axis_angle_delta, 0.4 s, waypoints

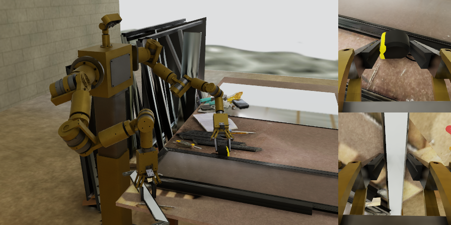R 423 -529 15, 0 0 -100, -74 -68 0, 44. L 645 -1 32, 26 -73 -63, -94 -34 1, 56. Camera 943 -1675 864, -32 88 -34, 94 34 0

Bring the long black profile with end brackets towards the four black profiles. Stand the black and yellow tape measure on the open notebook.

right position: -1.1 -1.0 0.1; rotation: 0.44 0.42 -0.79 0.2; gripper: 0.0
left position: 0.0 0.1 2.2; rotation: 0.64 0.70 -0.31 0.4; gripper: 1.5
